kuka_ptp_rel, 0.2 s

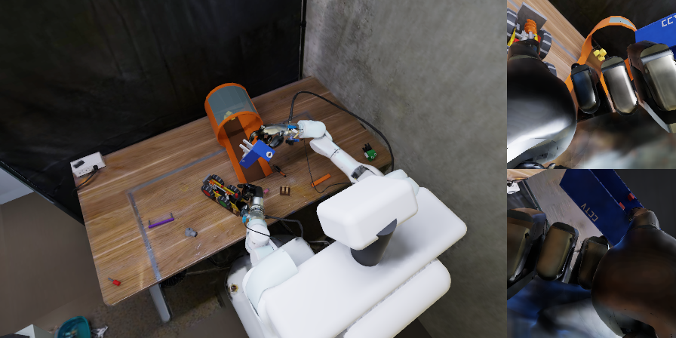R joints -36 -27 -14 -74 17 51 52, 479 -33 308, -45 89 -11, -80 -45 -40, 38, tips 33 -133 245, 35 -184 245, 32 -137 143, 51 -142 133, 63 -143 118. L joints 93 4 21 -141 -151 -27 21, 439 92 158, 91 40 -13, 41 -91 -1, 47, tips -46 138 237, -46 194 237, -17 148 143, 1 156 132, 19 160 122. Camera -127 333 1249, 48 -28 -83, -50 -86 0

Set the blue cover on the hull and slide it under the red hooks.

R: PTP_REL {A1 2.91, A2 3.20, A3 -2.04, A4 4.97, A5 2.35, A6 3.07, A7 2.36}
R: GRIP(0.0)
L: GRIP(50.1)
